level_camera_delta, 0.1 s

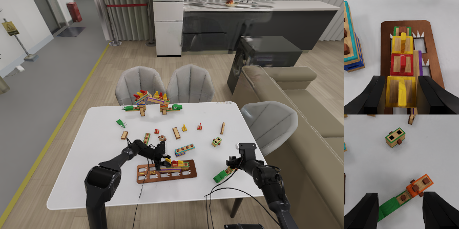R 311 675 353, 1 74 67, 100 0 0, 43. L -21 822 416, 70 71 2, 3 0 -100, 30. Camera 907, 0 72 69, 100 0 0

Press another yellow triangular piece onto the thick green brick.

R500500500500500500501 L500500499499500500470
